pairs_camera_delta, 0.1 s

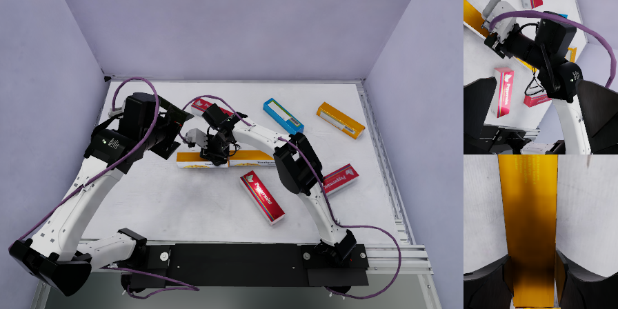R -61 17 1058, -47 45 76, 1 -86 51, 39. L -139 -70 779, 21 -32 92, 47 -79 -38, 91. Camera 960, -1 -49 -87

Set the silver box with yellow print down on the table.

R: position x=+0 y=-4 z=+4 rotation rx=+1.5 ry=-1.0 rz=+0.4 grip=-7 | L: rotation rx=+0.1 ry=+0.0 rz=+0.0 grip=+1
